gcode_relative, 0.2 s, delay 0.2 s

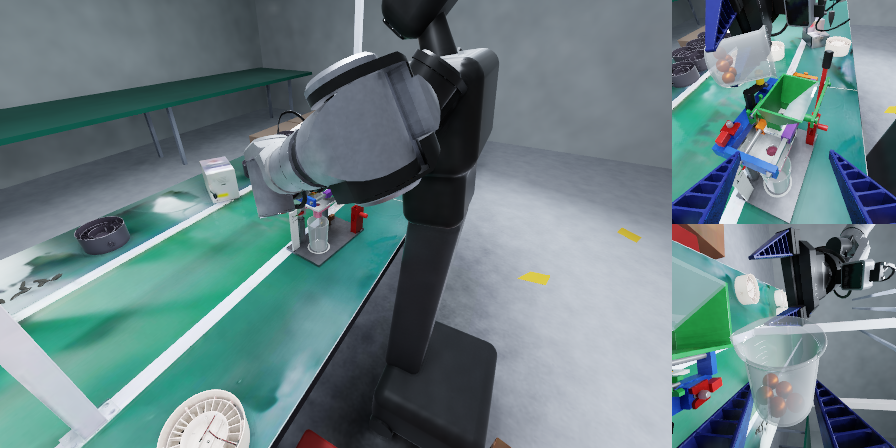R 327 92 335, -22 95 -20, 8 22 97, 51. L 238 173 301, 24 -89 -38, -97 -26 -1, 83. Camera -163 769 644, 41 -72 -56, -87 -50 0

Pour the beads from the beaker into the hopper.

T1 G91 G1 X-6.2 Y0.8 Z1.3 A1.5 B-7.7 C1.5 S9.9
T2 G91 G1 X0.0 Y0.0 Z0.0 A0.0 B0.0 C0.0 S83.8
